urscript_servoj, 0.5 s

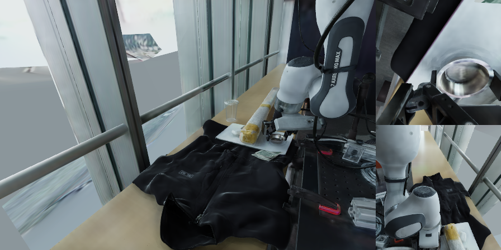R joints 12 36 -31 -144 -25 191 72, 444 -188 -6, 16 -27 -95, 86 51 0, 69. Camera 345 571 404, 54 -73 -42, -82 -56 -8
servoj([0.2008, 0.6349, -0.5459, -2.5190, -0.4298, 3.3295, 1.2573])
rq_move(55)

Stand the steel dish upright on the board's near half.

servoj([0.1949, 0.6356, -0.5422, -2.5159, -0.4298, 3.3298, 1.2578])
rq_move(17)
